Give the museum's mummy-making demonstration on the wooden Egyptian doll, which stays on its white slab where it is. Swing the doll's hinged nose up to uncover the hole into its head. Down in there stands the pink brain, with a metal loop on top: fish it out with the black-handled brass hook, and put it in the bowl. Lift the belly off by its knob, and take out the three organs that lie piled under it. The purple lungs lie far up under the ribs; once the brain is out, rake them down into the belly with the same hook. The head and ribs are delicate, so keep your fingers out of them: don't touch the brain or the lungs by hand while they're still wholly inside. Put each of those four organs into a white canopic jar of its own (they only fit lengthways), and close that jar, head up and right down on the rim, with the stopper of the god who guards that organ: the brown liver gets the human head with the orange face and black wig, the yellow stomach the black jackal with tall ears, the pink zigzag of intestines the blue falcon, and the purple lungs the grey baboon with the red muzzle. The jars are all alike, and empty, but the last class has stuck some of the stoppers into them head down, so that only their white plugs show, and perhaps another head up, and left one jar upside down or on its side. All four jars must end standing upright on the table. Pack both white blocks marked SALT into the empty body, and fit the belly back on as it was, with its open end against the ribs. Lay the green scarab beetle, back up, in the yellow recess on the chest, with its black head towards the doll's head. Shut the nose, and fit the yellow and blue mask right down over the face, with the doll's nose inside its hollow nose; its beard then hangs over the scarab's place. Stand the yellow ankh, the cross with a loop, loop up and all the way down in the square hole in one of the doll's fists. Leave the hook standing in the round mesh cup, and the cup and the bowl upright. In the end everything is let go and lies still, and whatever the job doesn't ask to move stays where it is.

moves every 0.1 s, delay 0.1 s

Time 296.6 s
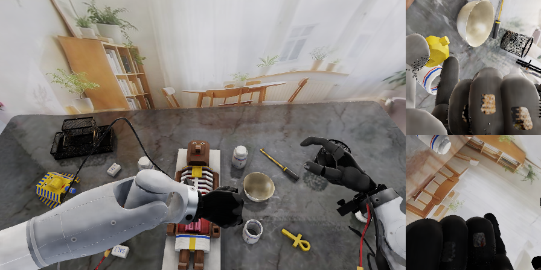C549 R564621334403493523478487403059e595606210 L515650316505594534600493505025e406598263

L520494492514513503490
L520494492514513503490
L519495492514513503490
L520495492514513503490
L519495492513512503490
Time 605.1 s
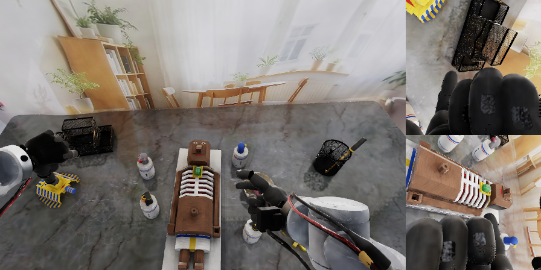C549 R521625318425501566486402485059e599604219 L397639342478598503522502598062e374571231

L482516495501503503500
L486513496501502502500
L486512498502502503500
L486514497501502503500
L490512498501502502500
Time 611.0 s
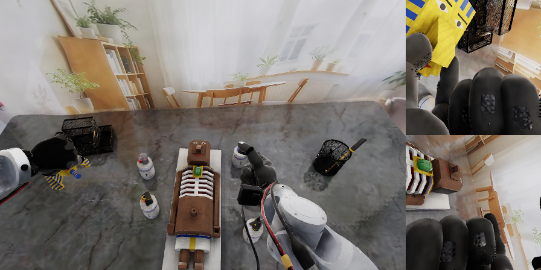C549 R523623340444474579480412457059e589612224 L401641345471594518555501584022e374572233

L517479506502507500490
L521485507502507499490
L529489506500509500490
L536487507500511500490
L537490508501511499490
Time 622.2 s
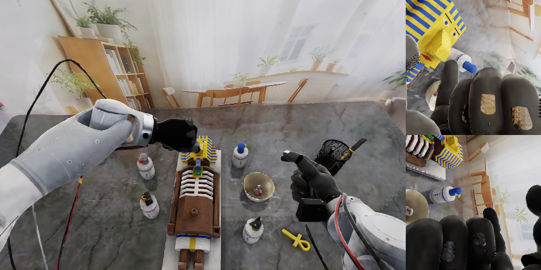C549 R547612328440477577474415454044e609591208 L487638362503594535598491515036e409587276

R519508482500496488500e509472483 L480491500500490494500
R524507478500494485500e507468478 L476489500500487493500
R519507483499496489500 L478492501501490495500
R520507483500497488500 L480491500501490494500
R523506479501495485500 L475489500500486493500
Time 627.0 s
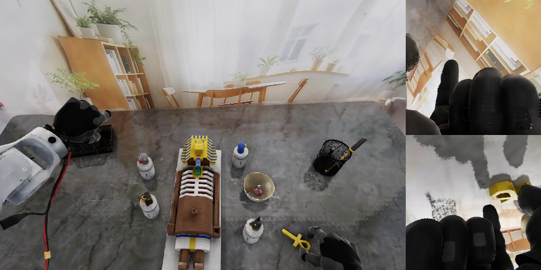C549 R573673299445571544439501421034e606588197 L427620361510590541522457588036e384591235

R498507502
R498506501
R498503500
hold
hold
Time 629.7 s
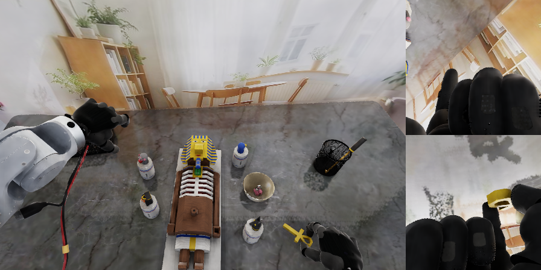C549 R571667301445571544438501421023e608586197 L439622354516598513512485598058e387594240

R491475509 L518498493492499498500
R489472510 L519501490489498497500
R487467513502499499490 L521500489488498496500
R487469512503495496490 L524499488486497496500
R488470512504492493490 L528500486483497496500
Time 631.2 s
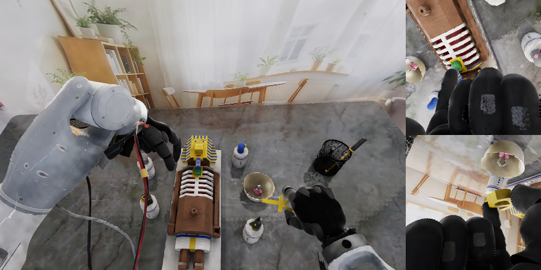C549 R554638313461583539484536408023e620573215 L477624333543568441501565576058e413600267

R483499506506488488490 L528503485481496496500e507488516
R482499506506488488490 L525504486482496497500
R483499506505488488490 L527504484482497496500
R483498506505488488490 L528505484481497495500
R483498506506488487490 L517503491489498497500e502491509
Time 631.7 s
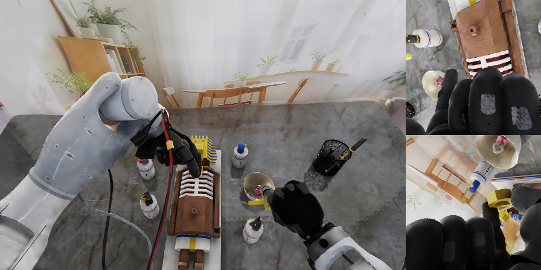C549 R544638315474588541518546413023e619577219 L493625325554538425504588547058e421597274

R483498506506488487490 L505502497497499500500e490487507
R483498506505487488490 L496502502
R483498506505487488490
R483498506506488488490
R482498506506488488490 Le490488505
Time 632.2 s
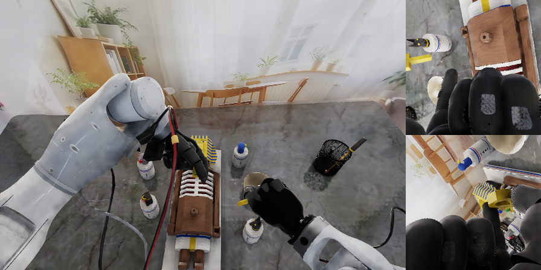C549 R535638318485588545548546425023e617581223 L496626323556533424505591542058e420594276

R483499504506488487490 Le488486506
R484499503506488488490 L496502501
R484501499505488488490
R484502496506488488490
R485502492506487488490 Le493491504
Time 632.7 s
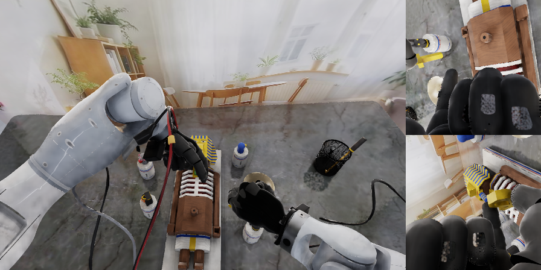C549 R526638318495585552573539444023e616585227 L496626323556533424505591542058e417591278

R485503489505487488490 Le492489504
R485503488505487487490 L497501501
R484503488505487488490
R484503489506487488490
R485503489506487488490
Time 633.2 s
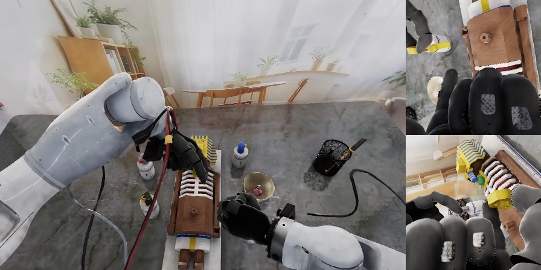C549 R520641313502580560591524466023e615586229 L496626323556533424505591542058e415588279

R484503488505487488490 Le495491503
R484503488505487488490 Le495490504
R485504489505488489490 L498501501
R487504491504490491490
R490503493502493494490
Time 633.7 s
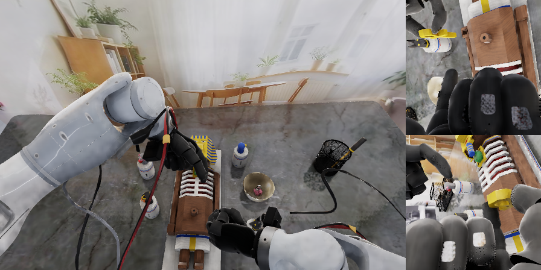C549 R513643308505573568599506487023e613588233 L496626323556533423505591542058e414586279

R494504496501496497490
R497506498
R498508498500499499490 Le497493503
R498508498 Le496492503
R498508498500499499490
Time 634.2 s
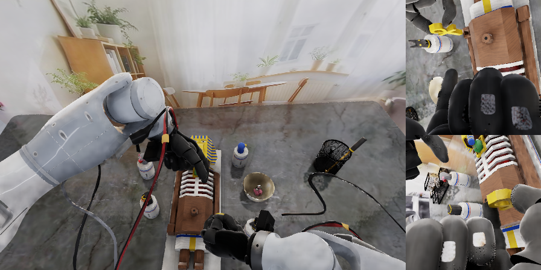C549 R511646306505571570600500494023e612590234 L496626323556532423505591542058e413585280

R499508498501499499490
R499505498
R500502499
hold
hold
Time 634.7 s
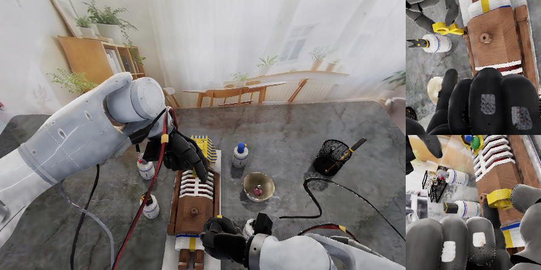C549 R510648306505570571600499495023e611591234 L496626323555533423505591542058e413584280

R499503500499500499490
R497506500499500498490
R497504500
R499504500
R500506501500500499490
R500505500
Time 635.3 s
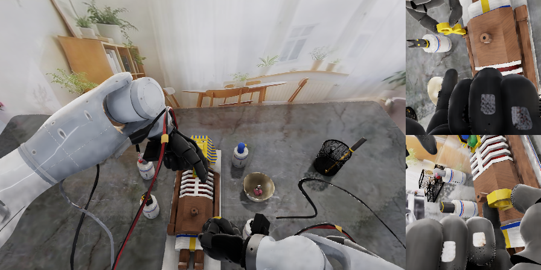C549 R510650306506571570600497495023e610592234 L496626323555533423505591542058e413584280

R499505500
R500507500
R501506500
R500500500500500500490
R500500500
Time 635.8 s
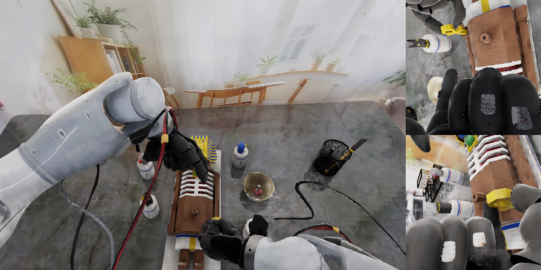C549 R509652306506571571600497495023e609593235 L496626323555533423505591542058e413584280

hold
hold
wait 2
R500497500
R500494500
R500492500
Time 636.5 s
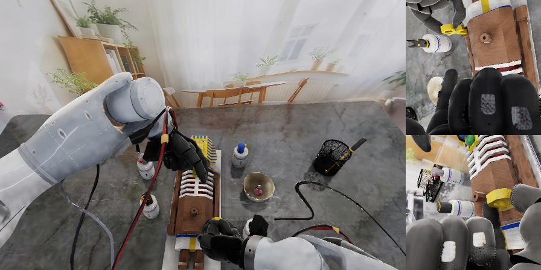C549 R509652306506570571600497495023e609593235 L496626323555533423505591542058e413584280

R501491500
R501494501
R501497501
hold
hold
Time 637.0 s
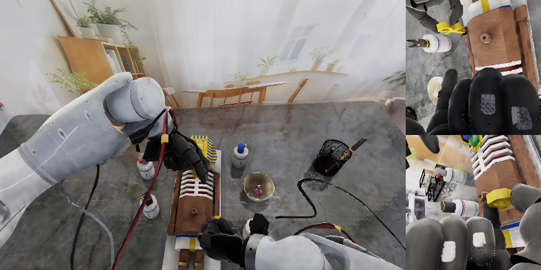C549 R509649306506570571600497495023e610593234 L496626323555533423505591542058e413584280

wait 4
R501501501502500501490
R501502501504500502490
R502504499
R501504497
R500502498
R500502499
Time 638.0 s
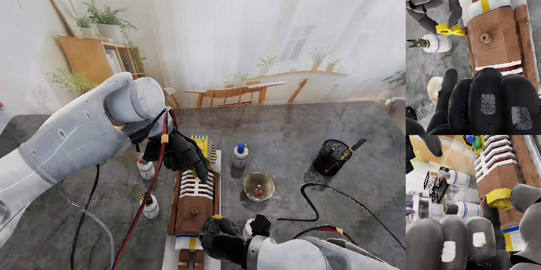C549 R510649306505568573600499495023e610592234 L496626323555533423505591542058e413584280

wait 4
R500503499
R499506498
R499508498
R499508499
R500507499
R500506500
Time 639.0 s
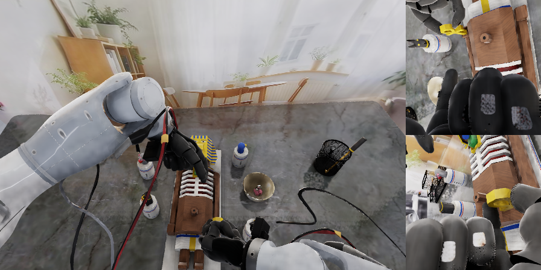C549 R509652306505568573600499495023e610593233 L496626323555533423505591542058e413584280

R500507500
R500506500
R500507499
R500508499
R500506499
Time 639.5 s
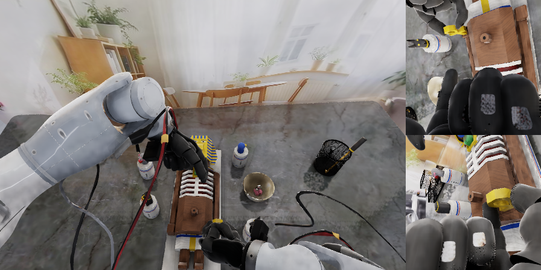C549 R510655306505568573600499495023e609594233 L496626323555533423505591542058e413584280

R500503500
R500503499
R500500500
hold
hold
hold
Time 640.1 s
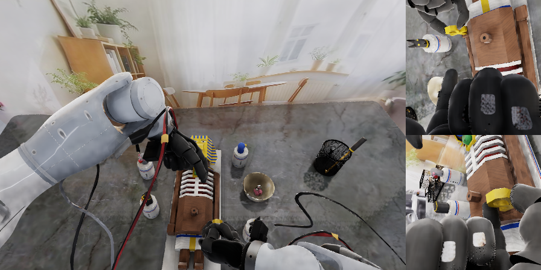C549 R509655306505568574600499495022e609594233 L496626323555533423505591542058e413584280

hold
R500500500500500500521
R500500500500500500521
R500500500500500500516
hold
hold
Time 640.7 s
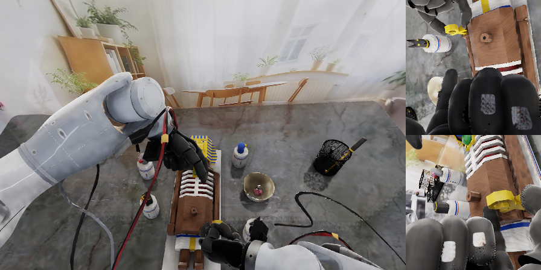C549 R509655306505568573600499495037e609594233 L496626323555533423505591542058e412584280

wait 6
R500495497 L486502502503500499500
R500489495 L471504504507499499500
R500485494 L463505505508498499500
R500489497 L477502502505499499500
R500489501500501501500 L477502502505499499500
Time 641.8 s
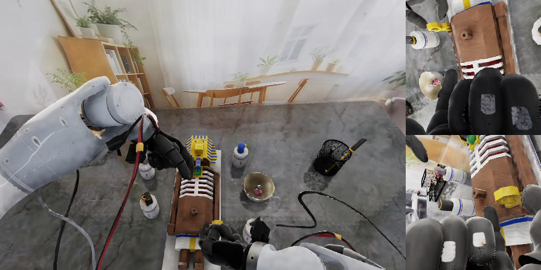C549 R509652304504568573600499495038e610593233 L485627325557538427505587550058e404584274

R501487504500502502500 L471503503507500498500
R501484505500503503500 L462505504508498498500
R501490503 L477503502505499499500
R501490511499504503500 L477503501505499499500
R502487520498507505500 L471503503507500498500
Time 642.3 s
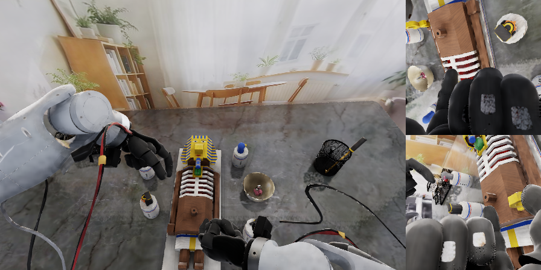C549 R509647305504569572600502492038e611592232 L473629327559544432506581558058e395583267

R502483526498508506500 L462505504508498498500
R502489518499505504500 L477503502505499499500e489502484
R502489519499505505500 L477503501504499499500e491502484
R502487524498507507500 L472503503507499498500
R502483530498509507500 L463505505508498499500
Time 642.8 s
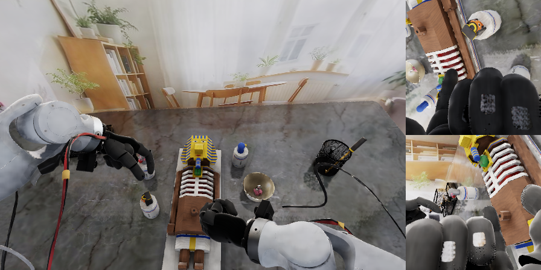C549 R510642314505574567598510481038e609594234 L458630329561550439507573568058e387583257

R502488520499506504500 L476504501504499499500
R501488520499506505500 L476504501504499499500
R502487524498508507500 L470504504507499499500
R503483530498509507500 L461505505508498499500
R502489520499506504500 L475504502505499499500
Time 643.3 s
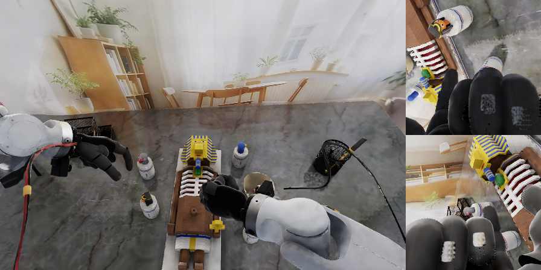C549 R511637324506577563593518469038e606597236 L445632330563556446508565576058e382580249

R502488521499506505500 L475505502504498499500
R502487524497508507500 L470504504507499498500
R504483530498509507500 L460506505508498499500
R502488519499506505500 L474505502504498500500
R510487518498508506500 L490503499
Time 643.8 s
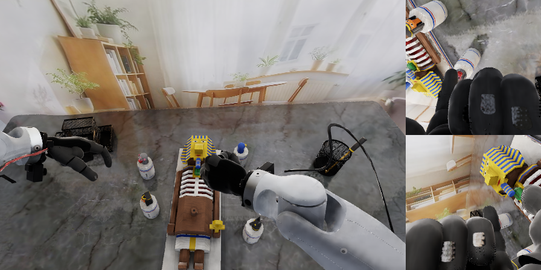C549 R512630336505581558586526456038e601601239 L429634332566560455508554584058e377575242

R517485522496511510500
R529484519496513510500
R535487510496513509500
R529491504497509506500
R529492502497508507500
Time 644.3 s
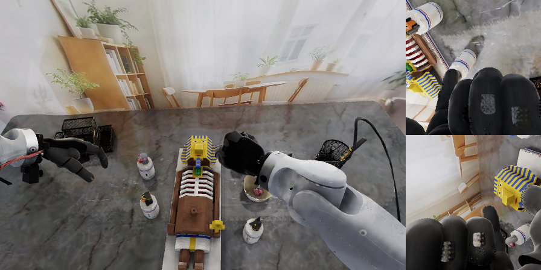C549 R523624343502586551572534440038e601602237 L427634332566560455507554584058e377575241

R534492501497510508500
R533494501498509506500
R532496497498507505500
R535497494497507505500
R533497494498506504500
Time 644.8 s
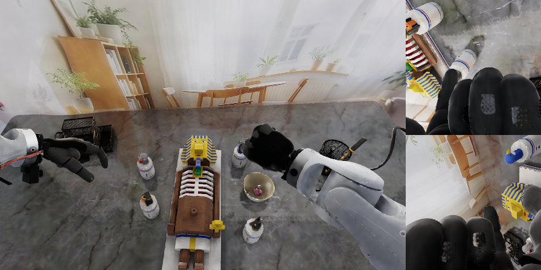C549 R535621343497588547559539430038e605598231 L427634332566560455507554584058e377575241

R533499492499504502500
R534500490
R534501490
R522501493
R518501494
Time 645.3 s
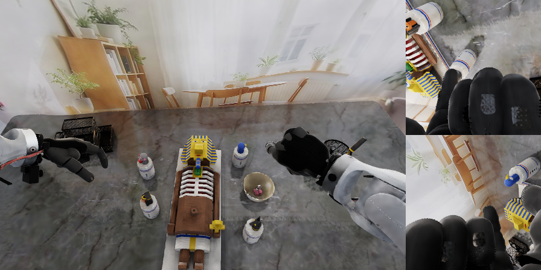C549 R553621338496589545554540426038e613588221 L427634332566560455507554584058e377575241

R517500495
R518500496
R515501496
R512501497
R510501497
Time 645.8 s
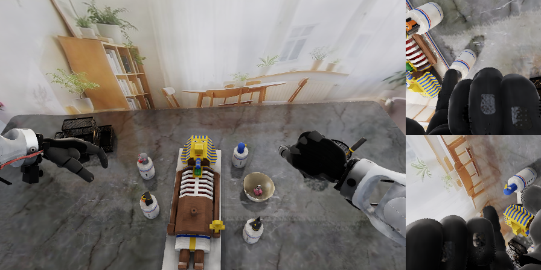C549 R559621336496589545554540426038e616583217 L427634332566560455507554584058e377575241

R509500498
R509500498
R509500499
R508500499
R505500499
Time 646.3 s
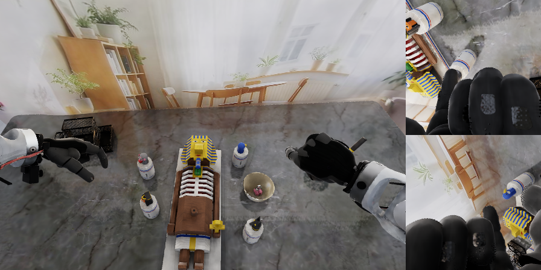C549 R563621335496589545554539425038e617581215 L427634332566560455507554584058e377575241

R502500500
hold
hold
hold
hold
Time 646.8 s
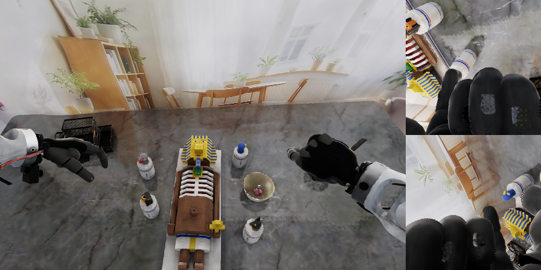C549 R564621335497589545554539425038e617580215 L427634332566560455507554584058e377575241

hold
hold
hold
hold
hold
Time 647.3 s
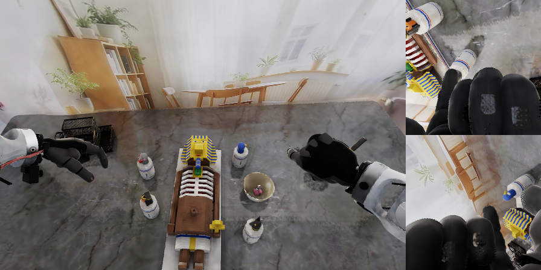C549 R564621335497589545554539425038e617580215 L427634332566560455507554584058e377575241

hold
hold
hold
hold
hold
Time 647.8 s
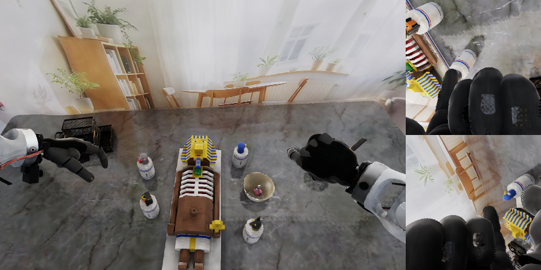C549 R564621335497589545554539425038e617580215 L427634332566560455507554584058e377575241

done
